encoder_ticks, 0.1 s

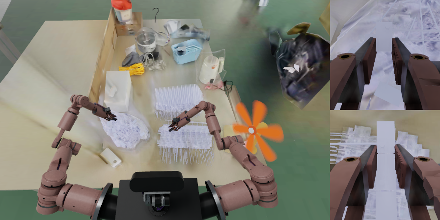R joints -41 89 98 -44 40 89 -85, 502 -74 102, -4 59 -81, 100 6 -1, 18. L joints -135 -68 106 -69 -59 86 47, 574 328 150, 15 -46 -87, -95 -30 0, 18. Camera -138 -23 1267, 57 -1 -82, -2 -100 0
1587,3059,3167,1551,2500,3062,1077,18,516,1275,3257,1262,1373,3023,2585,18

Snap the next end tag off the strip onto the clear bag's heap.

1587,3059,3167,1551,2500,3062,1077,8,515,1272,3258,1272,1373,3020,2590,6
